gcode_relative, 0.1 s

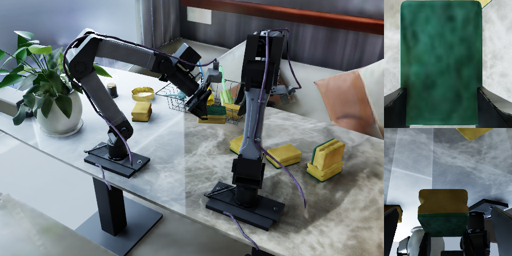R 276 -91 156, -13 21 -97, -89 -46 2, 87. L 222 16 126, 34 -65 -69, -88 -48 2, 51. Camera -791 -494 757, 75 42 -52, 48 -87 0

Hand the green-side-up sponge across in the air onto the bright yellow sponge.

T1 G91 G1 X0.0 Y0.0 Z0.0 A0.0 B0.0 C0.0 S87.0
T2 G91 G1 X0.0 Y0.0 Z0.0 A0.0 B0.0 C0.0 S44.2
